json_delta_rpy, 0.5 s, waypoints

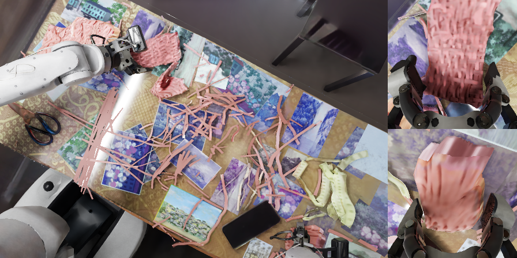R 444 -663 7, 22 -28 -93, -81 -58 -2, 96. L 626 91 20, 65 -30 -70, -55 -82 -15, 97. Camera 493 -207 879, 4 3 -100, 59 -81 0

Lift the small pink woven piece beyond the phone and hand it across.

{"right": {"position": {"x": -0.7, "y": 0.6, "z": -1.0}, "rotation": {"roll": 0.3, "pitch": -0.1, "yaw": -0.2}, "grip": 0.70}, "left": {"position": {"x": -0.1, "y": 0.1, "z": -0.2}, "rotation": {"roll": 0.0, "pitch": 0.0, "yaw": 0.1}, "grip": 0.78}}
